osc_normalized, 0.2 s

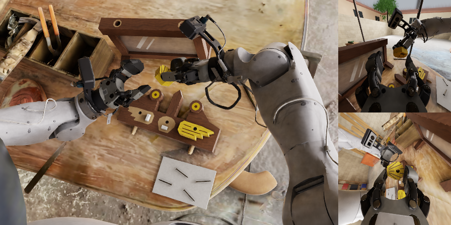R 472 89 166, -12 96 -25, 70 -10 -71, 45. L 456 154 164, 57 -79 22, -82 -57 6, 61. Camera 179 -161 851, 26 30 -92, 27 -94 -23

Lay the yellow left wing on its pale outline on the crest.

[-0.080, 0.015, -0.092, -0.160, -0.157, 0.065, 1.00, -0.051, 0.142, -0.010, -0.004, 0.083, 0.088, -0.02]
